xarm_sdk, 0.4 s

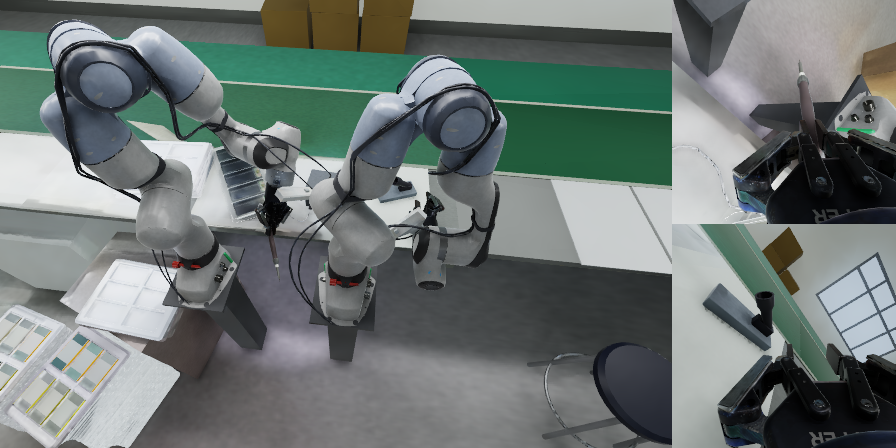R 278 -462 110, 99 0 -12, 10 -57 82, 47. L 104 34 80, -55 16 -82, -61 59 53, 16. Camera -440 -250 941, 57 7 -82, 12 -99 0
right.set_servo_cartesian([278.1, -461.7, 109.7, 98.4, -34.2, 85.3])
right.set_gripper_position(457)
left.set_servo_cartesian([103.7, 33.6, 80.0, 147.2, -13.3, -125.9])
left.set_gripper_position(151)

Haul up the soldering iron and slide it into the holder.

right.set_servo_cartesian([272.4, -459.0, 110.1, 97.8, -34.6, 85.8])
right.set_gripper_position(451)
left.set_servo_cartesian([141.9, 12.9, 135.2, 150.3, -12.7, -112.6])
left.set_gripper_position(0)
